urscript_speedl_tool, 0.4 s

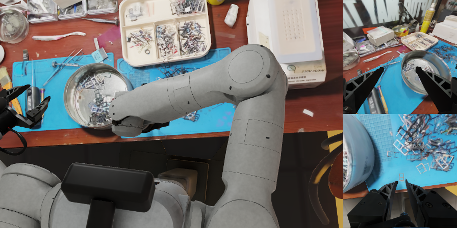R -207 977 96, 0 100 0, 99 0 -12, 25. L -528 843 179, 40 59 70, 87 -1 -48, 82. Camera 1019, -14 98 12, 99 14 0

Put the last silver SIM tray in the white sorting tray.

speedl(in_tool([0.001, -0.002, 0.013, 0.00, 0.00, 0.01]), a=5) # right
rq_move(175) # right
speedl(in_tool([0.000, 0.000, 0.000, 0.00, 0.00, 0.00]), a=5) # left
rq_move(0) # left
